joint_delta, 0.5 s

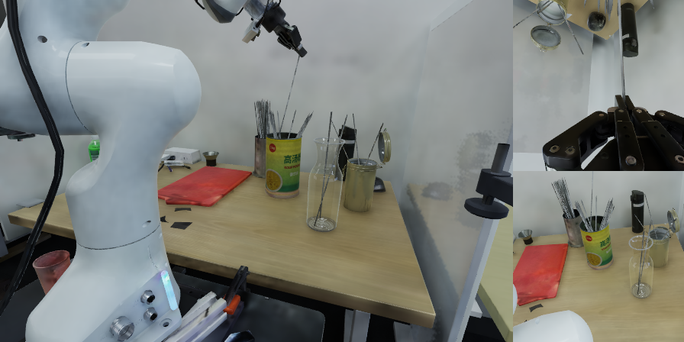R joints 29 7 -23 -99 -45 124 74, 698 -35 486, 43 -57 -70, 76 64 -5, 4. Camera -218 -335 386, 85 43 -31, 45 -89 0

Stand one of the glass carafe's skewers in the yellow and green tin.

R500510496403441585609496
